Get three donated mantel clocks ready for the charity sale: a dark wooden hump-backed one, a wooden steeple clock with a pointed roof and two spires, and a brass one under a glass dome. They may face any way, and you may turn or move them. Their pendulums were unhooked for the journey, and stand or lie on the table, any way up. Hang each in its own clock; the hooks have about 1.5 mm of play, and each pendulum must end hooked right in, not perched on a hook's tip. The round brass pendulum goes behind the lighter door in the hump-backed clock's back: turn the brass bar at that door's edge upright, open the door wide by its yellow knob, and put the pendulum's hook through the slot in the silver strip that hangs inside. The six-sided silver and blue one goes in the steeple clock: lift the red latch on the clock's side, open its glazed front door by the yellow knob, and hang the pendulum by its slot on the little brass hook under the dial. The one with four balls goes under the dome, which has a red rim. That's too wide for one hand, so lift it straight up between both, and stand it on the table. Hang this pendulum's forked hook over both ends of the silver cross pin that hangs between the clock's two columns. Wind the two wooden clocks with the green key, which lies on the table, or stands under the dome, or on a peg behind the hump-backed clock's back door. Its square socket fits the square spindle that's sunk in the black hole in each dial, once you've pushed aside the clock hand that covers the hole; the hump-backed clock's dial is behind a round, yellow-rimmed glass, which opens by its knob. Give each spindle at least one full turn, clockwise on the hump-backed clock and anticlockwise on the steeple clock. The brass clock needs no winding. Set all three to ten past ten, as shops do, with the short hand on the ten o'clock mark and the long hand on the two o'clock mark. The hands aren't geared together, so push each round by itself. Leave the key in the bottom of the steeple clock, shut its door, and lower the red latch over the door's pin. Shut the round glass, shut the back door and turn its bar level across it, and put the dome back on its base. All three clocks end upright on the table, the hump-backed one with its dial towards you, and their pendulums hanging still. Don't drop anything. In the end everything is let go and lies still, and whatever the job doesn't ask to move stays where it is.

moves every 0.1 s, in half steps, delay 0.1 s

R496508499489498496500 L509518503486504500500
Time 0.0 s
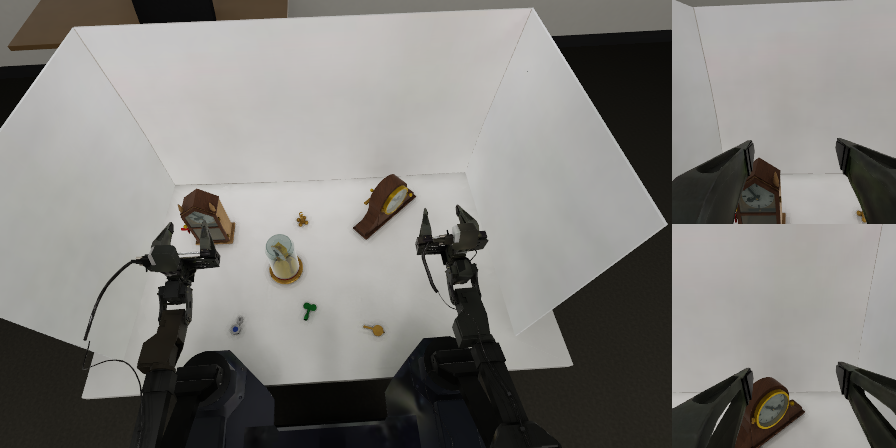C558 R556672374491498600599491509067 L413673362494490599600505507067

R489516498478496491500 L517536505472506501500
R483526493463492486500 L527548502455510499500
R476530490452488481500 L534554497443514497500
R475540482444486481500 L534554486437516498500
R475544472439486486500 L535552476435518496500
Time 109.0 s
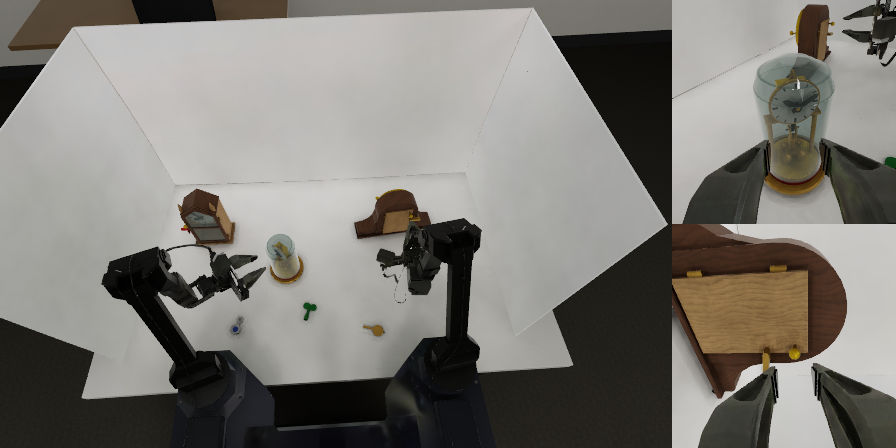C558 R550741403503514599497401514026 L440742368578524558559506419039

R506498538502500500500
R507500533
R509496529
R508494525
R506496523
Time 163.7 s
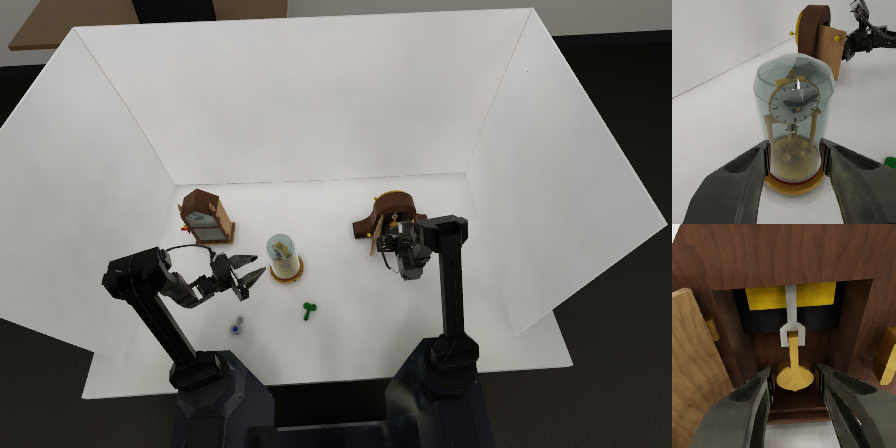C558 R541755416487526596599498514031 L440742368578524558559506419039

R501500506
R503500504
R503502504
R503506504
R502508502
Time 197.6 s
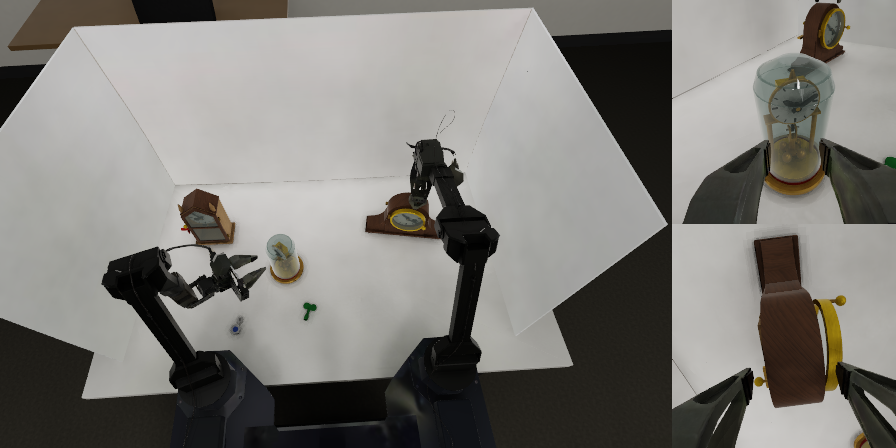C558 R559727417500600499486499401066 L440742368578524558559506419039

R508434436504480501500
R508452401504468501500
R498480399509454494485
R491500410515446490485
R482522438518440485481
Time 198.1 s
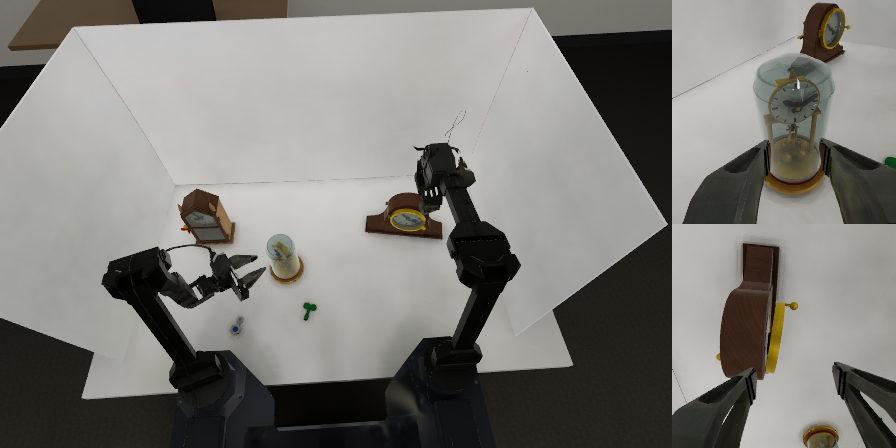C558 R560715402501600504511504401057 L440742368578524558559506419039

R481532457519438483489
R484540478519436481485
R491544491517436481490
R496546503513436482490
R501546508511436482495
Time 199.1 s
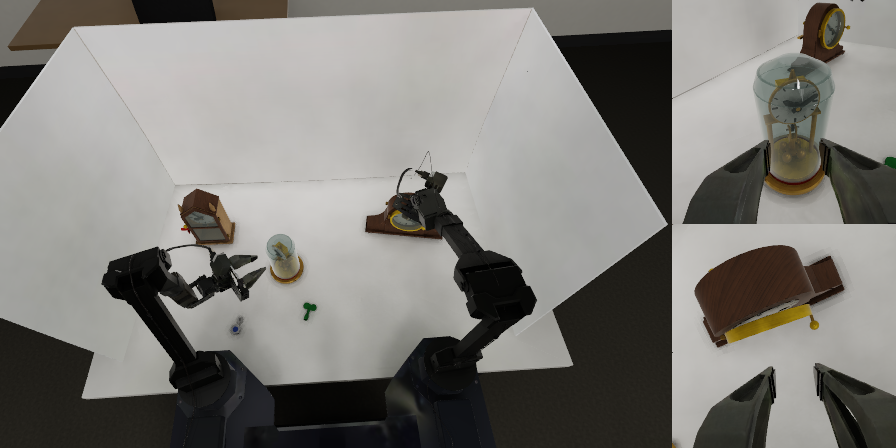C558 R555726399505594533592508461029 L440742368578524558559506419039

R557564513493456485500
R540550508494474491500
R520536501495492497500
R508526499
R504522499
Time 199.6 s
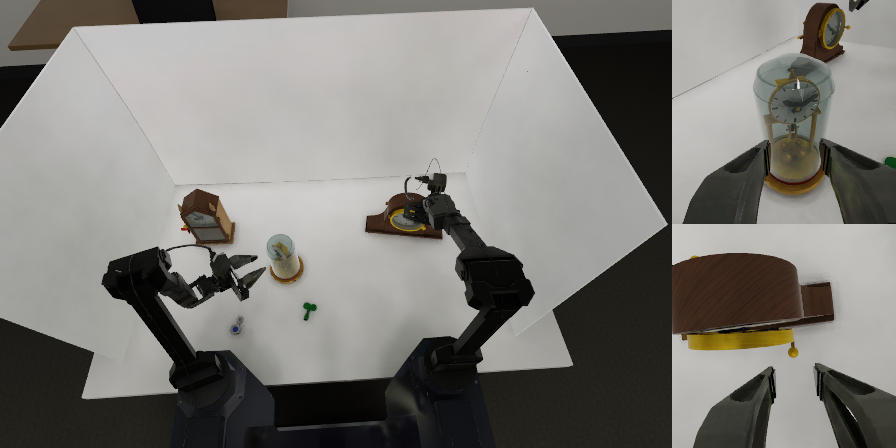C558 R562732401505594534599500485029 L440742368578524558559506419039

R504524497494502501500
R504524497494502501500
R502516498
R502510498
R502504500
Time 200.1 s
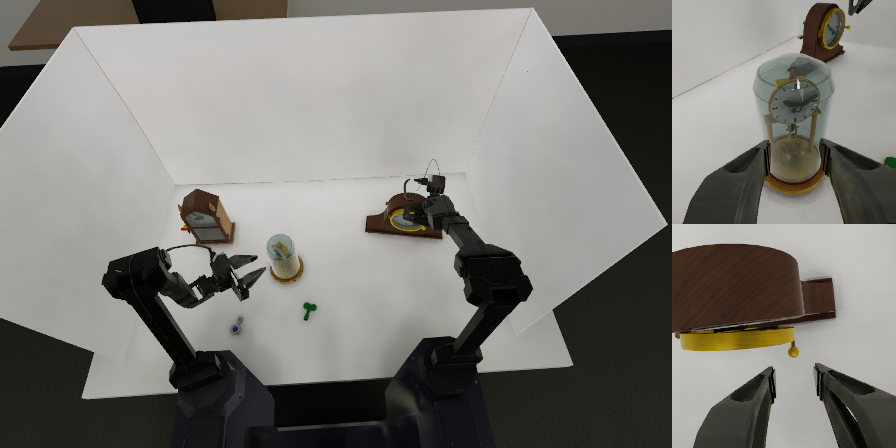C558 R562735401505595532599500485029 L440742368578524558559506419039

hold
hold
hold
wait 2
R501518504
R503532508
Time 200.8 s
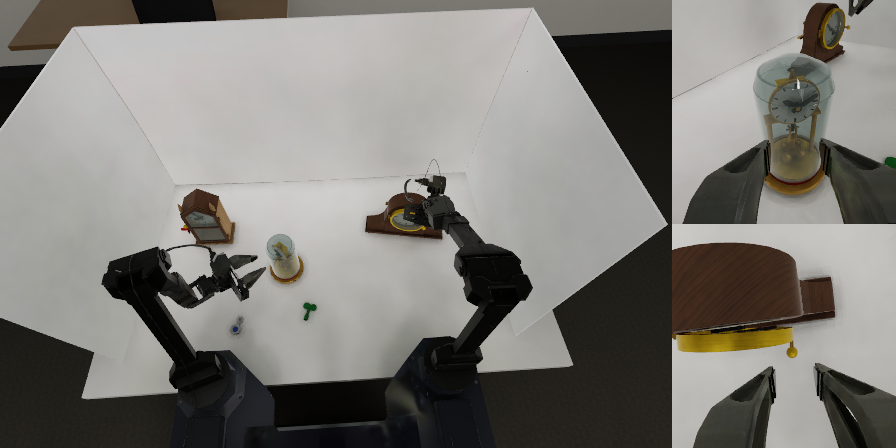C558 R562736401505595532599500484029 L440742368578524558559506419039

R503538508
R505532507500502500495
R503526506500500500495
R503522506
R503518506
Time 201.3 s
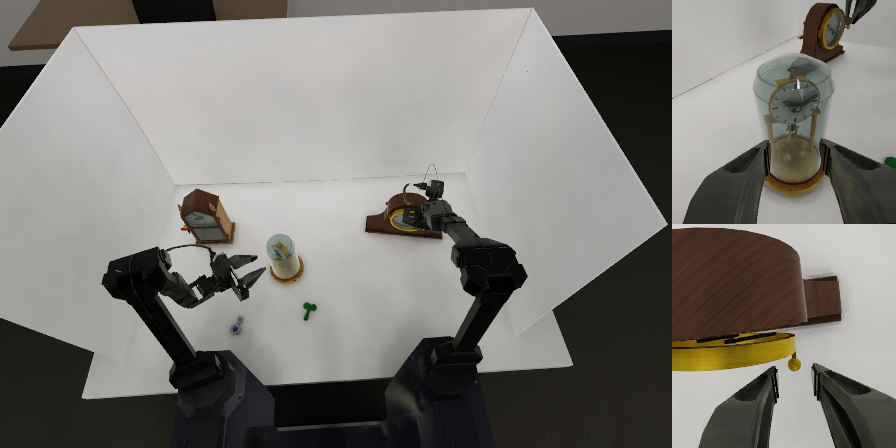C558 R563742402505595532599500485025 L440742368578524558559506419039

R503512504
R502512502
R503514504
R503516506
R501508504
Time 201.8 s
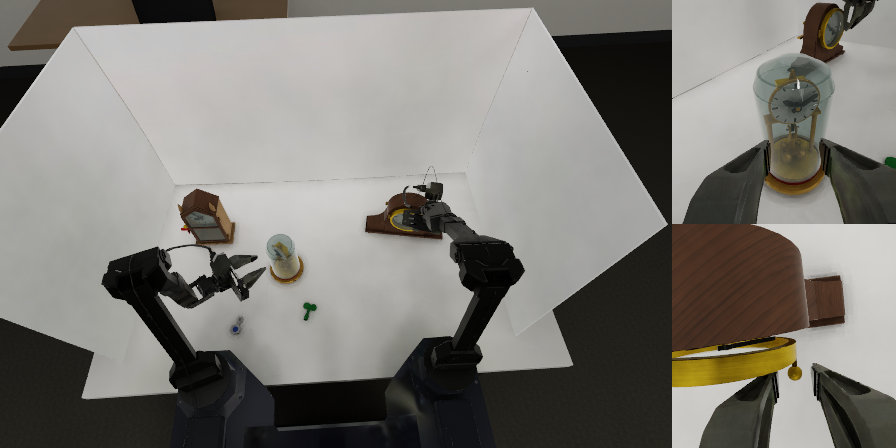C558 R563746403505595531599500485025 L440742368578524558559506419039

R502502502
R500498502502502500485
R501498504502502500485
R500498502500502500492
hold
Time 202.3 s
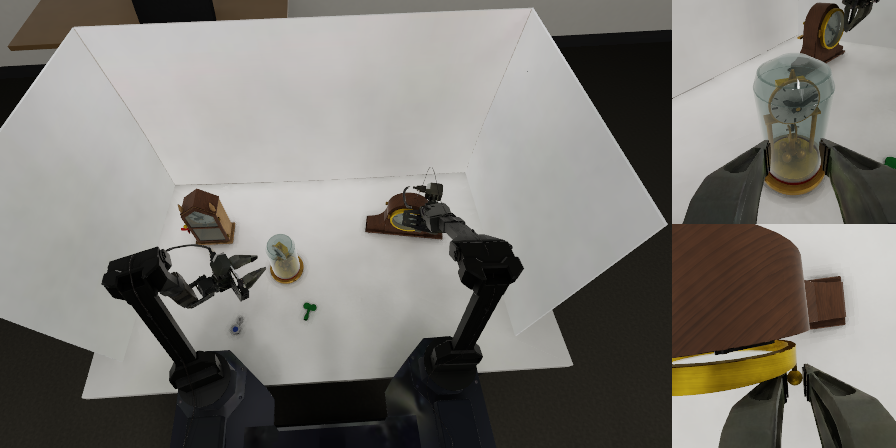C558 R563747404505595532599500485010 L440742368578524558559506419039

hold
hold
hold
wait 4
R496498490500512500500
R493500479500522500500
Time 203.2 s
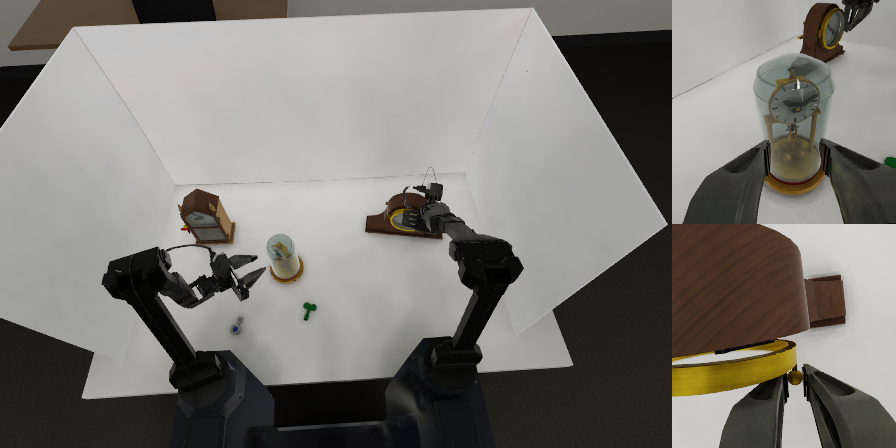C558 R563747403505595531598500483010 L440742368578524558559506419039

R486498466500532500500
R480496455502536498500
R478496451500540498500
R474496454500540498500
R473494456500540498500
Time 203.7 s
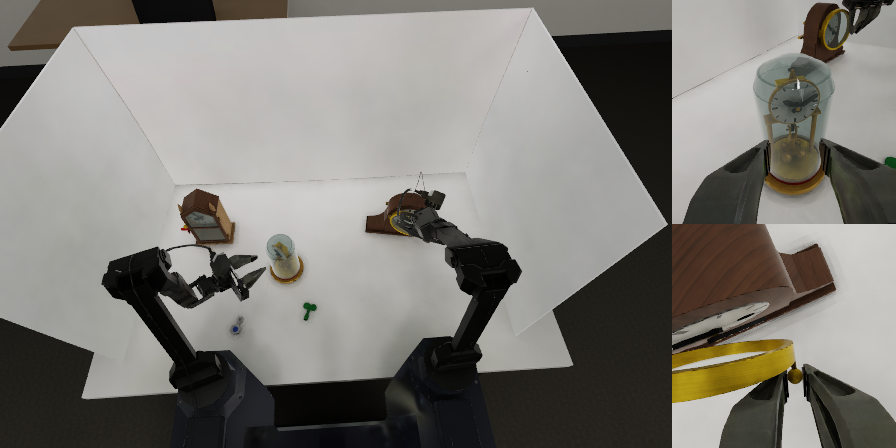C558 R561747397514595529589500454010 L440742368578524558559506419039

R467496459500540498500
R463496461500540498500
R460494464500540498500
R458494466500540498500
R455494473500540498500
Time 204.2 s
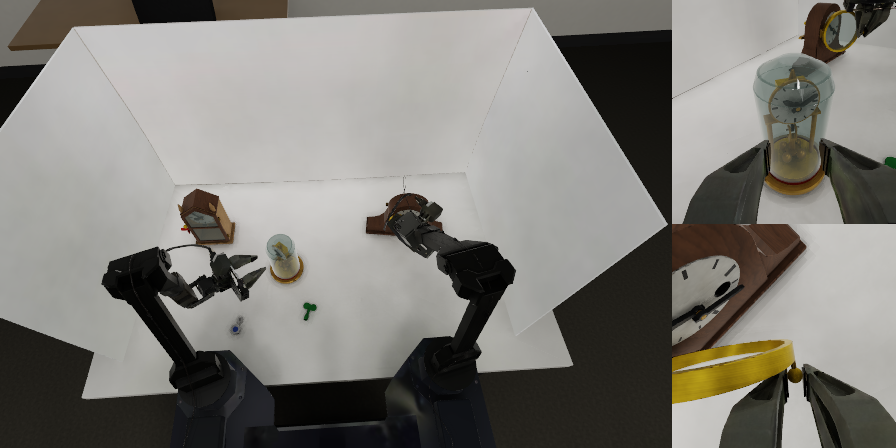C558 R555747389524594522567500426010 L440742368578524558559506419039

R452496479500540498500
R449498484498540498500
R445498487498542500500
R443498489500542500500
R441496495500540500500
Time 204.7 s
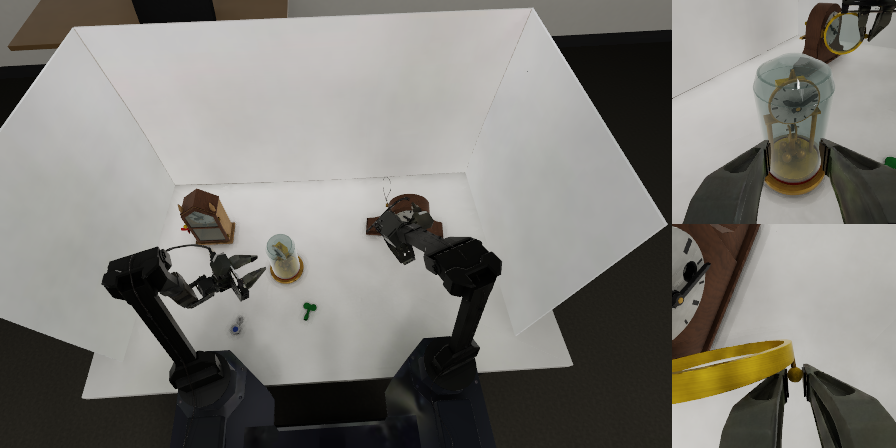C558 R547747384532594512537499407010 L440742368578524558559506419039

R441496497500540500500
R442496503500540500500
R444498505500542500500
R443496511500542502500
R445496513500542502500
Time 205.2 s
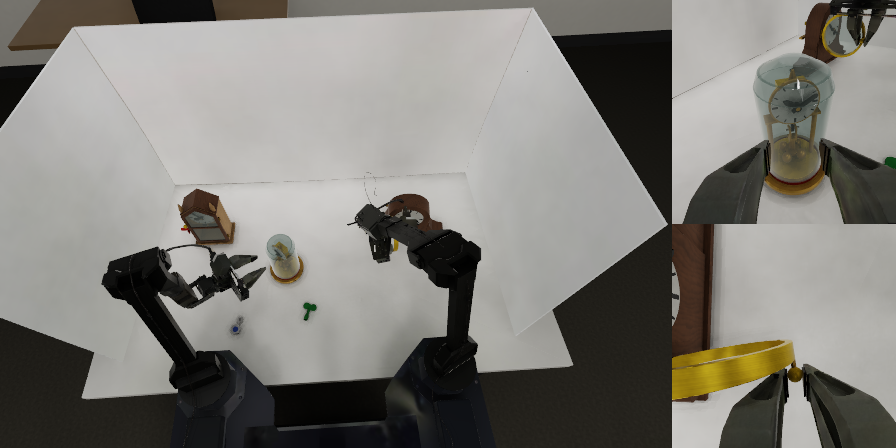C558 R537746383535594500503499400010 L440742368578524558559506419039

R448498515500542500500
R448496519500542500500
R453496522500542500500
R454496526500542500500
R468496517500528500500
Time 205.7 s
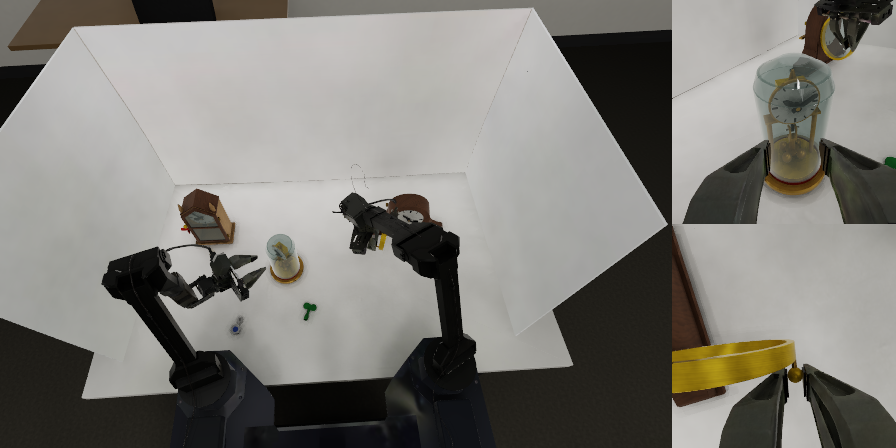C558 R527747385534593488469499405010 L440742368578524558559506419039

R475496518500524502500
R477494520502524502500
R479494520500526500500
R486494512500518500500
R490494512500514502500
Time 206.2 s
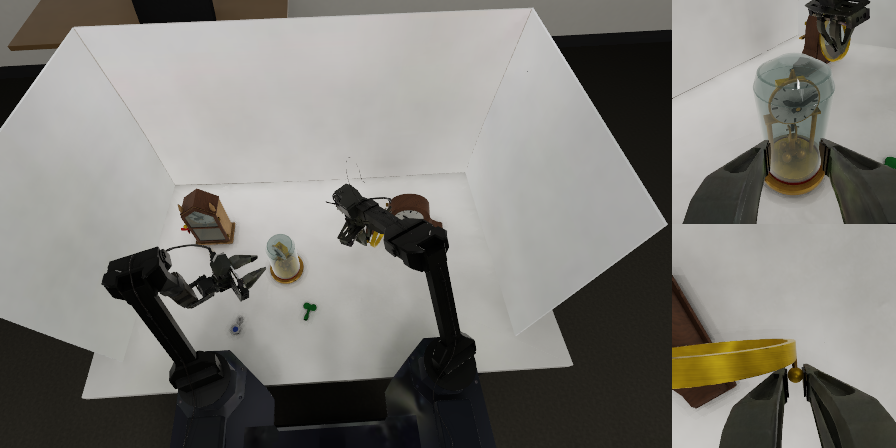C558 R521747389531593482450500413010 L440742368578524558559506419039

R490496514500514502500
R490494516500516502500
R493494517500518500500
R492494515500518500500
R494492513500514500500
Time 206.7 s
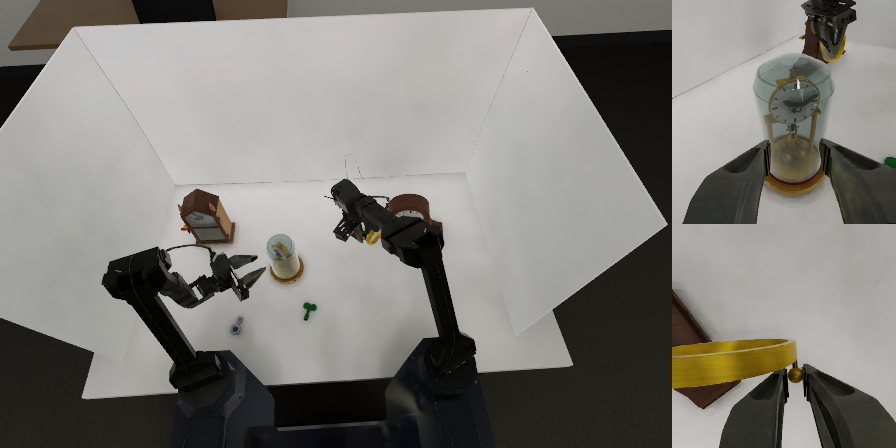C558 R519747391529593478440500420010 L440742368578524558559506419039

R497492509500508502523
R501494504500504502523
R500492502502502502514
R494492499
R493492497
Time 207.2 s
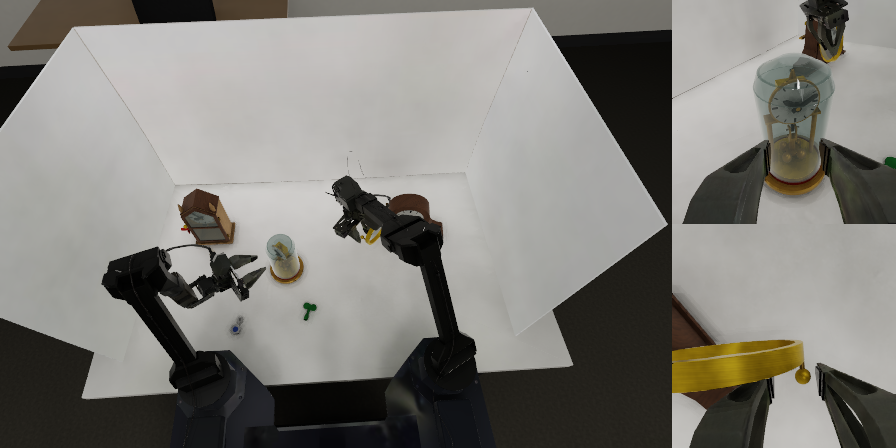C558 R519747392528593477436500423032 L440742368578524558559506419039

R496492499
R496492499
R496492499
R496494499
R496494499
R498494498
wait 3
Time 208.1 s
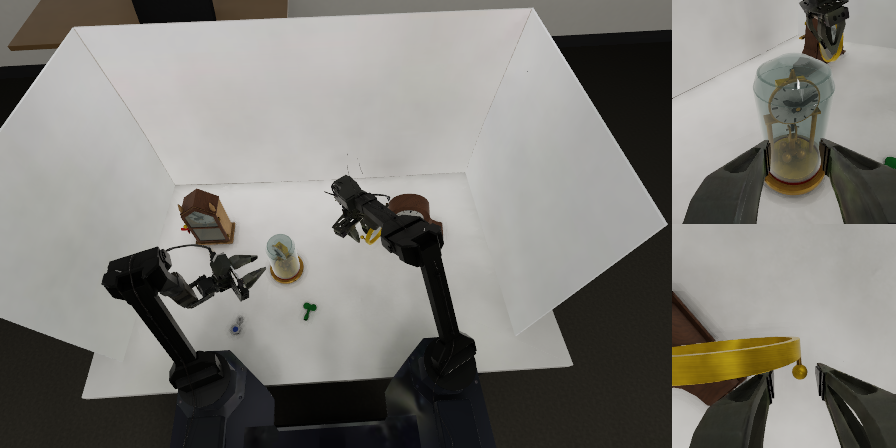C558 R518746392527594478436500423032 L440742368578524558559506419039

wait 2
R495482505
R489462508
R484444517
R481436519503498504500
R485432521514486514500
R491430522524476522500
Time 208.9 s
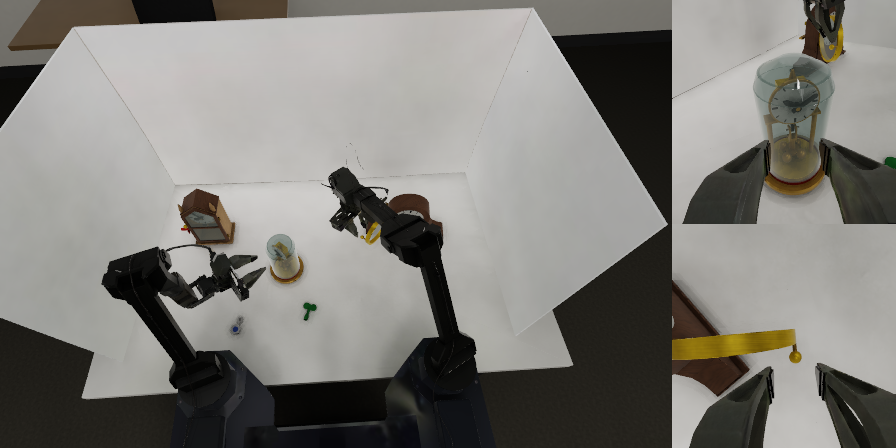C558 R517738394527594478437500423032 L440742368578524558559506419039

R497428519533468529500
R504434513535466531500
R512436512543462529500
R520438511547460529500
R528442510553460526500
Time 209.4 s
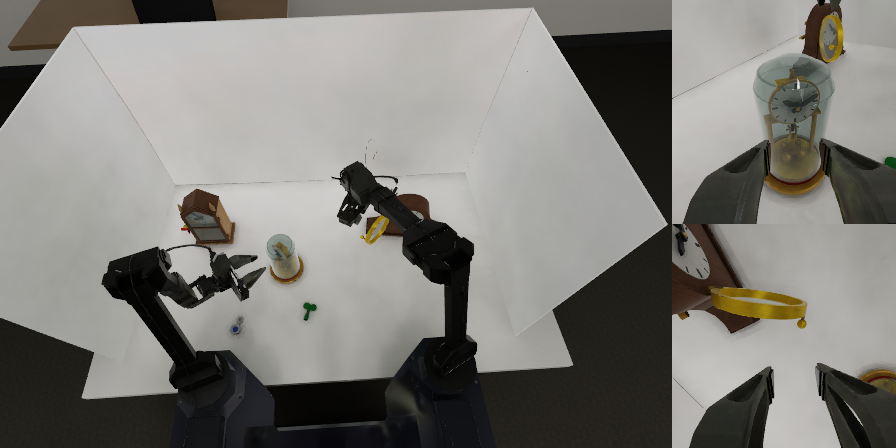C558 R516723397507599508459510410032 L440742368578524558559506419039

R532446507554460524500
R537454502559460517500
R540460500561462512500
R542470497561464504495
R546476495565466500495
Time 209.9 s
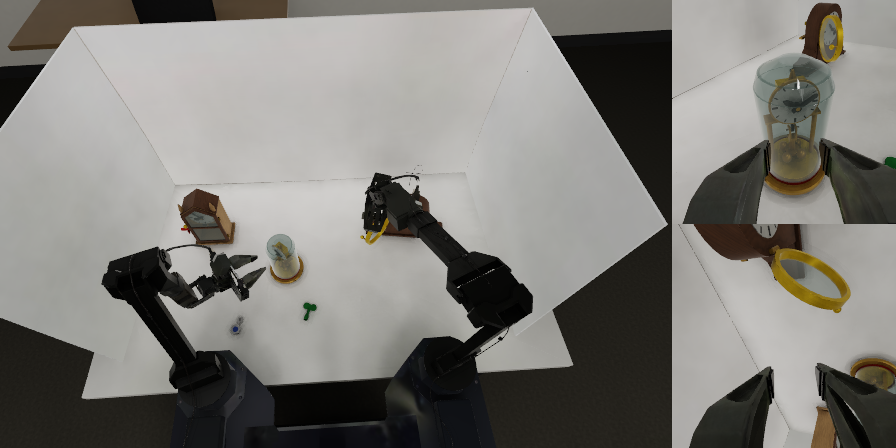C558 R522711399483586548484545412032 L440742368578524558559506419039

R549488490566470493494
R553492489565474489500
R555502489566478481500
R559506488565484475500
R561512486564488467495
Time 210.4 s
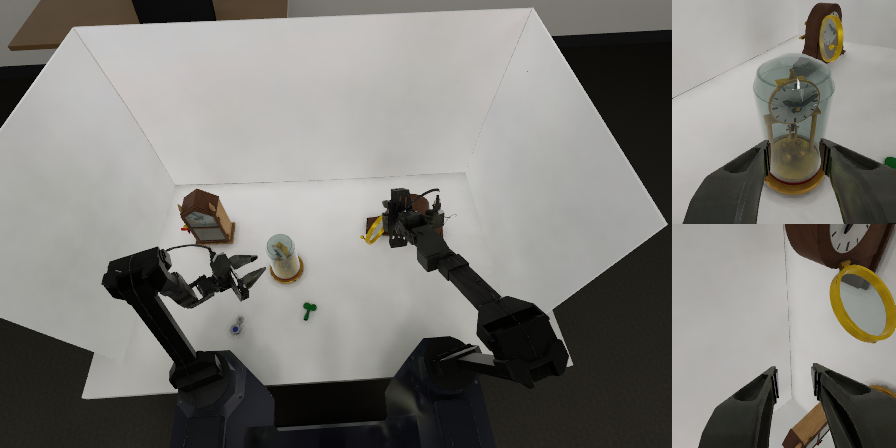C558 R532705396472554579506583445025 L440742368578524558559506419039

R560516484561490462495
R563524488555498455494
R562524492552504449500
R561534498546510444500
R561542502539514441500
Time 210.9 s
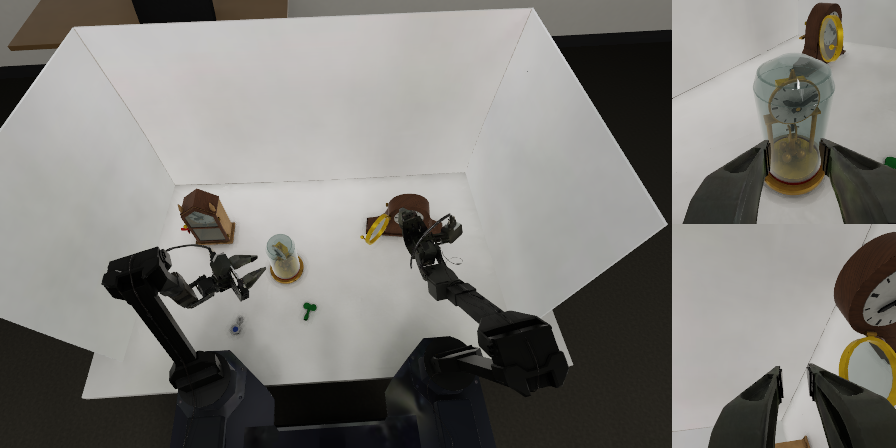C558 R543704392479521596537592488018 L440742368578524558559506419039

R555552511528516437500
R550558518522518436500
R536572524516518435500
R531582529511518433500
R522592533507516432500
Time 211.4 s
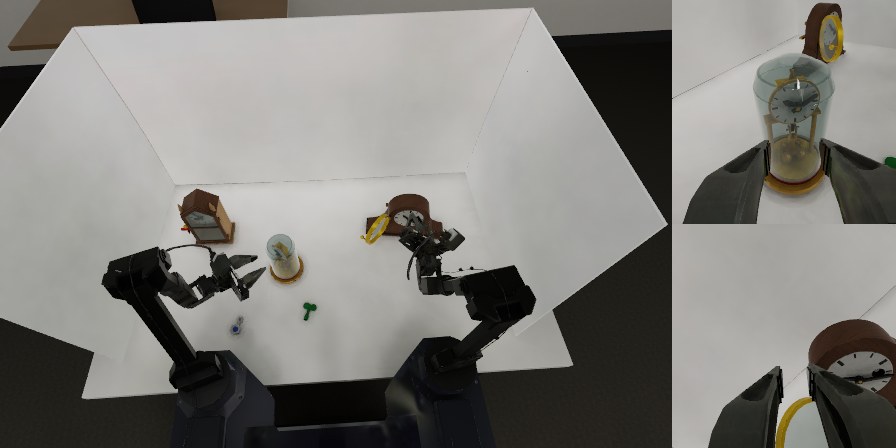C558 R552712395494505600576565501018 L440742368578524558559506419039

R510598535503514433500
R499612531501512433500
R494622527497510434500
R490632516495508434500
R487638508496506436500
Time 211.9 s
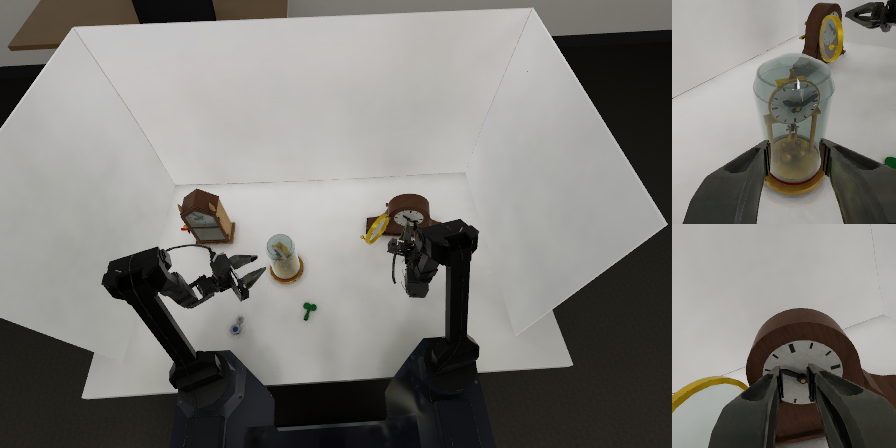C558 R551733401504502600598519496018 L440742368578524558559506419039

R492598499497504458500
R497552496497502482500
R504520497499502494500
R504514497
R503516495
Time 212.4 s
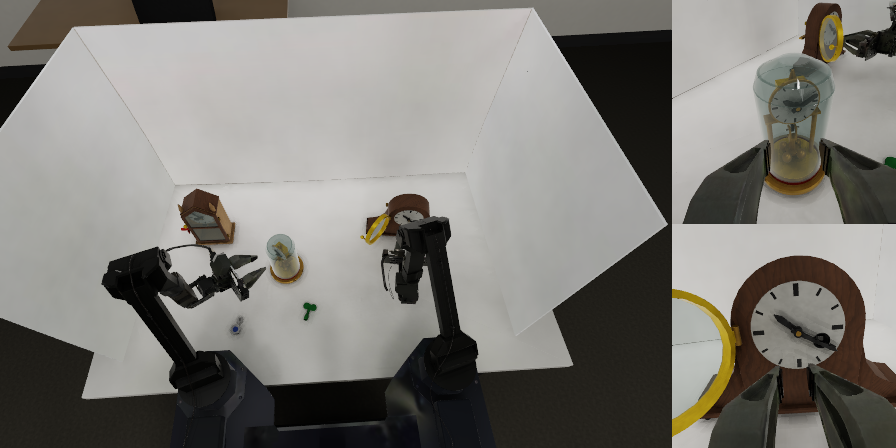C558 R549746402506502600600498494018 L440742368578524558559506419039

R503516495
R503512495
R502506498
hold
hold
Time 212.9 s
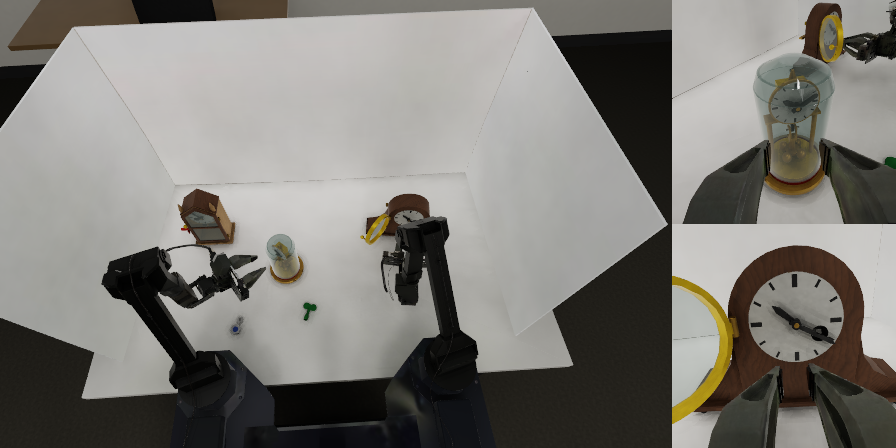C558 R549748401506502600600497494018 L440742368578524558559506419039

hold
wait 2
R497486505497500470500
R493472507494500440500
R489460510494500426500
R487454510494500424500
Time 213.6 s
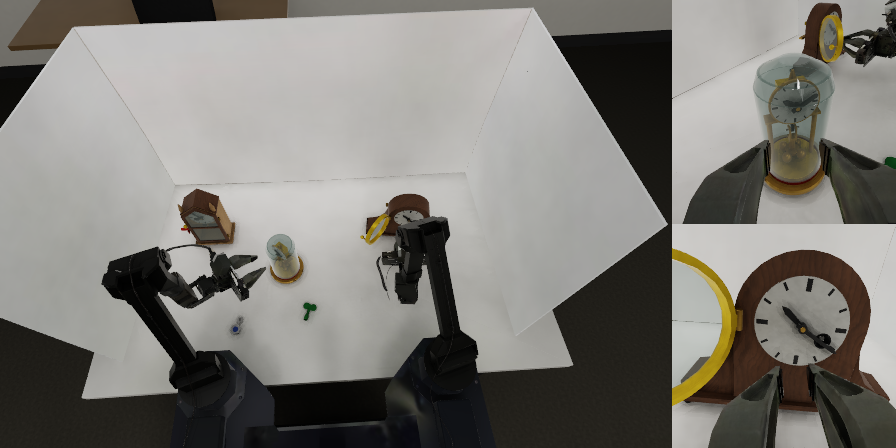C558 R548747402507503600596472494018 L440742368578524558559506419039

R489456508492500424500
R489456506492500424500
R492466511493500442500
R495474519496500462500
R500484524499500482500
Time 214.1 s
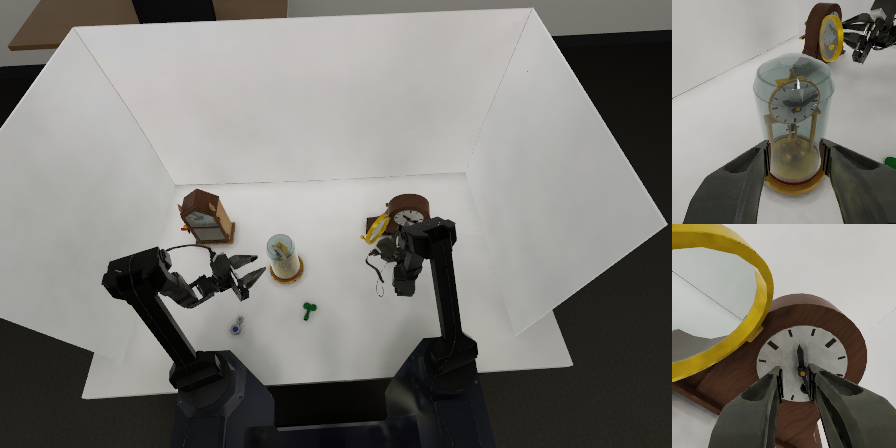C558 R545741405508504600565424498018 L440742368578524558559506419039

R503486532
R505486532
R507486529
R505486521
R502486512
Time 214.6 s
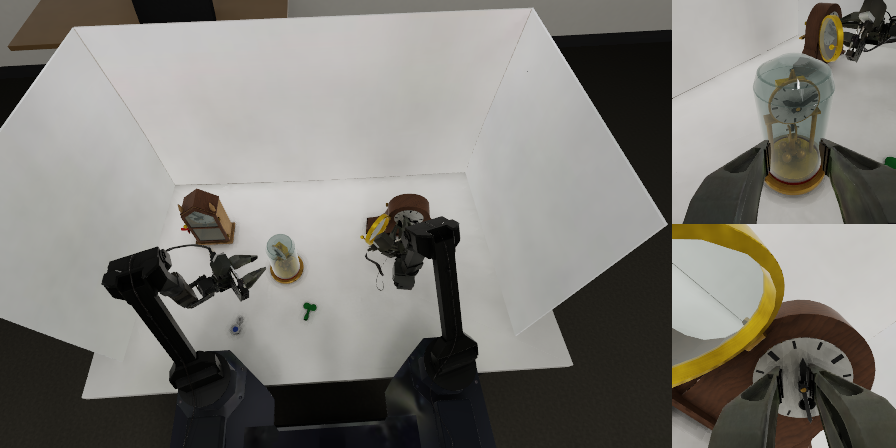C558 R545741410508505600560420499018 L440742368578524558559506419039

R501486508
R503486508
R503486508
R501486508
R503486506
R503492504
R502494502
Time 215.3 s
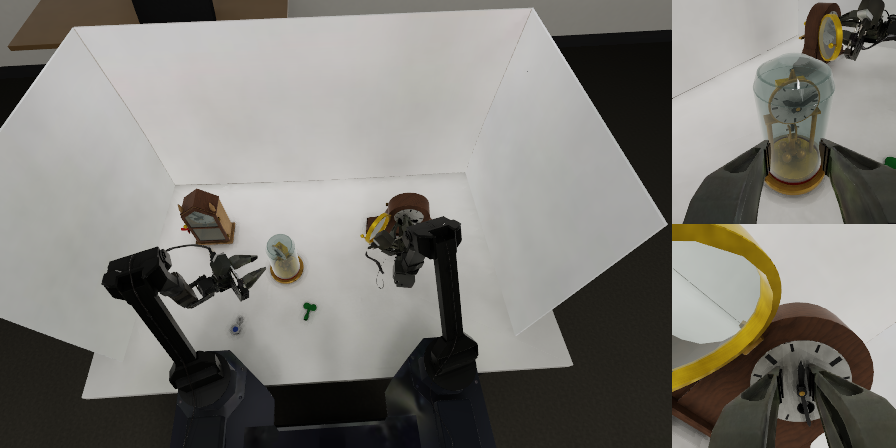C558 R545740411508504600560420498018 L440742368578524558559506419039

hold
hold
hold
hold
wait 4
R502502500496502478491
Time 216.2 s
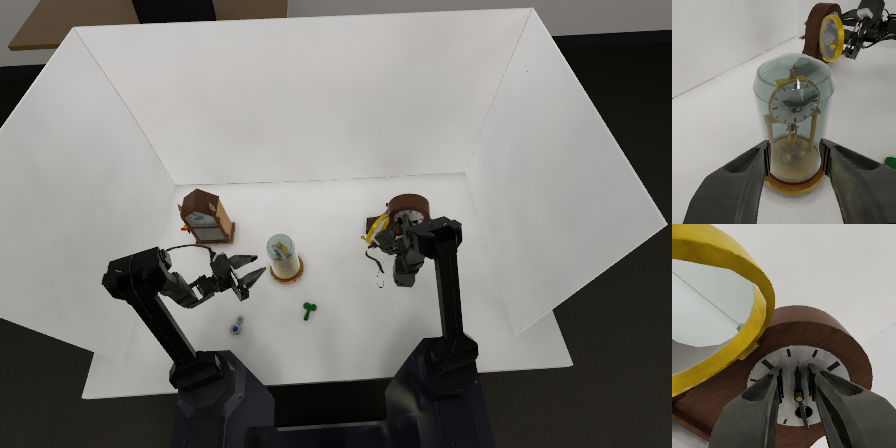C558 R545740411508504600561421498018 L440742368578524558559506419039

R502502502495504458491
R498502502495502466500
R496504501497500484500
R496504501
R496504501
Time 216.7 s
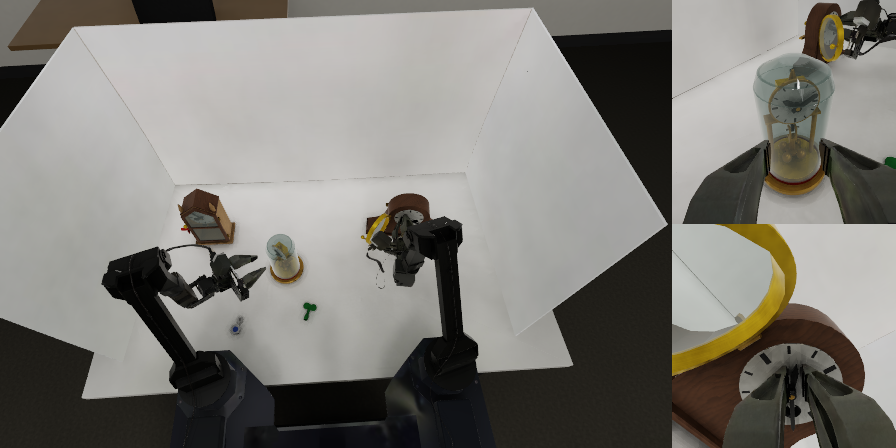C558 R546740411510504599546411499007 L440742368578524558559506419039

R494502501
R494504501
R496504501
R496504501
R496504501
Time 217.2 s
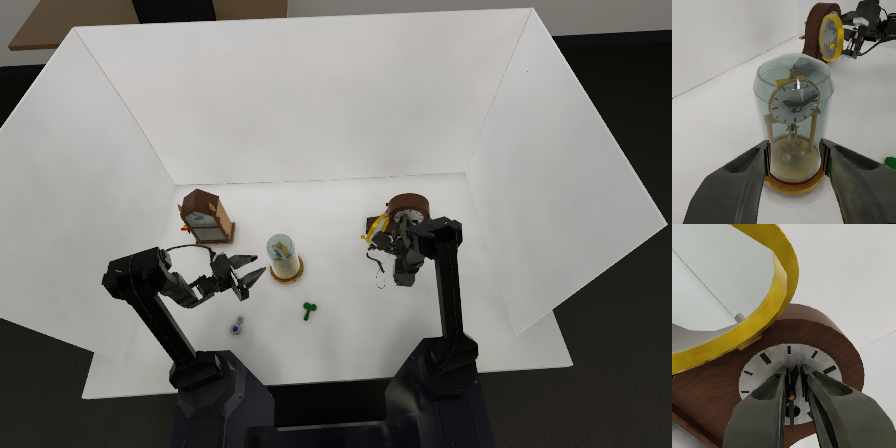C558 R546740411510503599546411499007 L440742368578524558559506419039

R496504499
R496504499
R498506498
R498504498
R498504500
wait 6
R500502500
R498504500
R500504498
